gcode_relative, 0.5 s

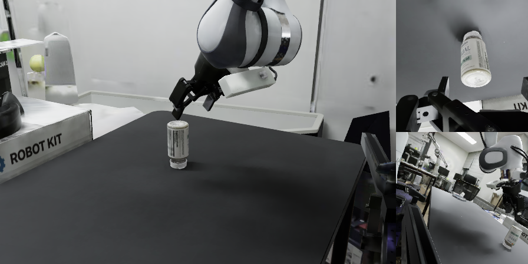R 576 -255 146, 46 -20 -86, 40 92 1, 88. Camera 226 554 435, 36 -86 -35, -92 -38 0

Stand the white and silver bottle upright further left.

G91 G1 X31.9 Y-17.8 Z-60.5 A-0.5 B0.2 C-0.5 S87.8
